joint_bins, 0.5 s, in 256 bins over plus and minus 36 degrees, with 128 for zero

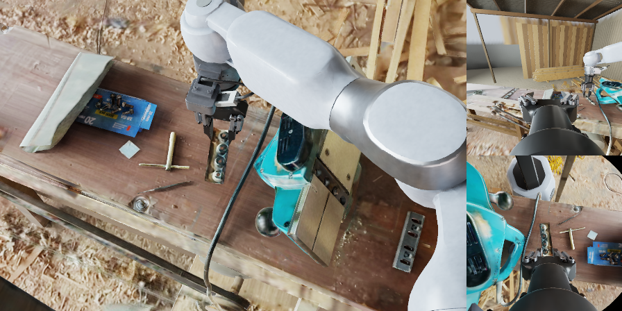R joints -151 -84 96 46 9 33 -75, 602 -50 42, -7 2 -100, 33 94 -1, 33. L joints 100 -62 -73 -136 -41 33 21, 420 330 258, 93 -26 -25, -26 -96 0, 90. Camera 121 -26 941, 44 -4 -90, -10 -100 0

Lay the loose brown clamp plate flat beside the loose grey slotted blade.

134 126 120 128 138 127 129 0 128 128 128 128 128 128 128 255
